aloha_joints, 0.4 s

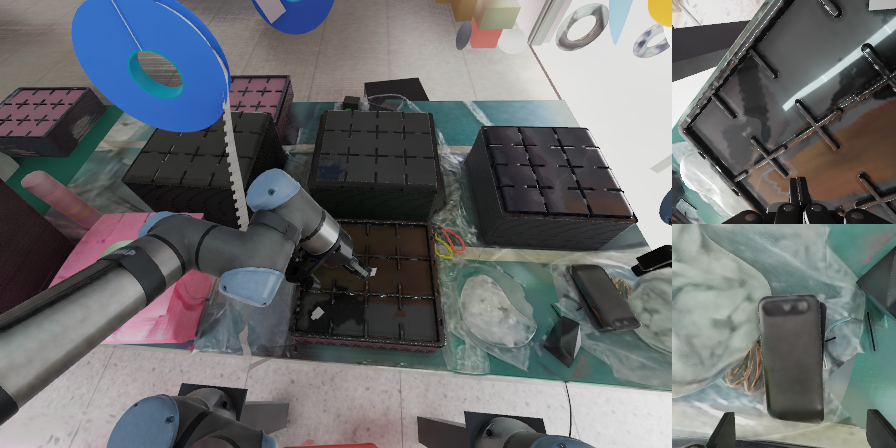R joints -113 -88 -114 -68 90 148, 363 -623 181, 0 0 -100, -16 99 0, 87. L joints -103 -80 -129 -57 61 207, 317 -14 175, -5 -49 -87, 65 64 -40, 1. Camera 76 -1 764, 53 9 -84, 8 -100 -5
[-1.801, -1.404, -2.247, -0.993, 1.057, 3.618, 0.02, -1.965, -1.536, -1.992, -1.182, 1.572, 2.587, 0.99]

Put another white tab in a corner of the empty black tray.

[-2.077, -1.692, -2.210, -0.792, 0.969, 3.586, 0.00, -1.965, -1.536, -1.992, -1.182, 1.572, 2.587, 1.00]
